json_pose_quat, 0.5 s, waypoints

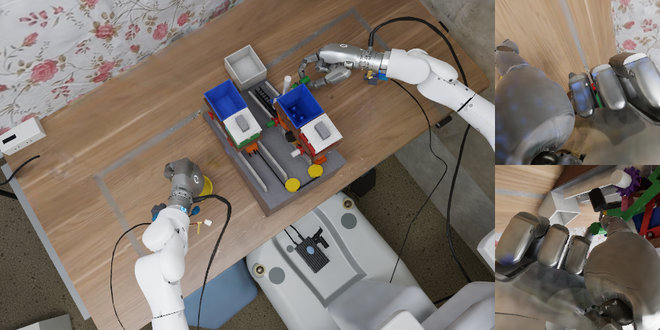R 589 -155 172, 6 70 -71, -100 8 0, 15, tips -57 -149 234, -55 -172 234, -29 -143 139, -8 -143 134, 11 -149 126. L 575 300 128, 61 38 -70, 54 -84 2, 88, tips -77 118 220, -79 224 220, -33 153 124, -12 156 120, 8 161 112. Camera 275 271 1205, 20 -14 -97, -58 -81 0
{"right": {"position": [0.589, -0.155, 0.172], "rotation": [0.280, -0.629, 0.678, 0.258], "gripper": 0.015, "thumb": [-0.057, -0.149, 0.234], "index": [-0.055, -0.172, 0.234], "middle": [-0.029, -0.143, 0.139], "ring": [-0.008, -0.143, 0.134], "little": [0.011, -0.149, 0.126]}, "left": {"position": [0.575, 0.300, 0.128], "rotation": [0.102, -0.882, -0.264, -0.376], "gripper": 0.088, "thumb": [-0.077, 0.118, 0.220], "index": [-0.079, 0.224, 0.220], "middle": [-0.033, 0.153, 0.124], "ring": [-0.012, 0.156, 0.120], "little": [0.008, 0.161, 0.112]}}

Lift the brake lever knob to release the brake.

{"right": {"position": [0.542, -0.152, 0.222], "rotation": [0.281, -0.629, 0.677, 0.257], "gripper": 0.000, "thumb": [-0.058, -0.149, 0.234], "index": [-0.056, -0.172, 0.234]}, "left": {"gripper": 0.090, "thumb": [-0.077, 0.119, 0.220], "index": [-0.079, 0.223, 0.220]}}
